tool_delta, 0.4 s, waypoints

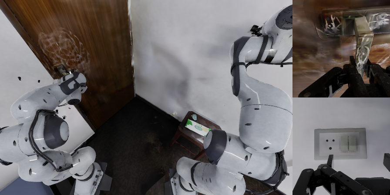R 624 240 639, 56 42 71, -79 0 62, 87. L -575 604 758, -40 2 92, 3 -100 3, 18. Camera 1074, 2 77 64, 100 -3 0

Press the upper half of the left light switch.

R500500500500500500501 L499503501498501496530
